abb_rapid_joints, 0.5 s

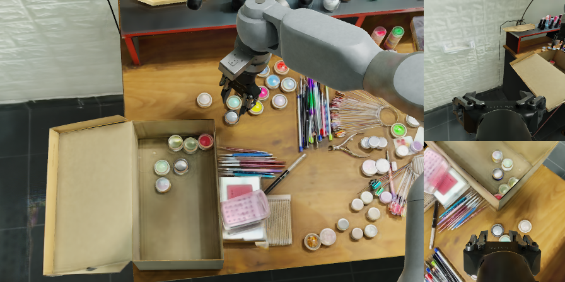R joints -152 -74 89 61 32 4 -67, 546 -71 71, -14 19 -97, 81 58 0, 48. L joints 135 -41 -113 -91 -39 22 75, 296 595 266, 72 -37 -59, -46 -89 -1, 102. Camera 94 63 1201, 32 -6 -95, -18 -98 0
T_ROB_R: MoveAbsJ [-152.3,-73.7,88.7,61.1,32.0,3.7,-66.7], vmax, fine, tool0;
T_ROB_R: g_MoveTo 48.1;
T_ROB_L: MoveAbsJ [135.1,-41.0,-112.6,-91.3,-38.7,22.5,75.4], vmax, fine, tool0;
T_ROB_L: g_MoveTo 101.8;

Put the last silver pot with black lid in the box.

T_ROB_R: MoveAbsJ [-154.2,-74.3,88.2,59.6,31.3,4.7,-65.4], vmax, fine, tool0;
T_ROB_R: g_MoveTo 48.6;
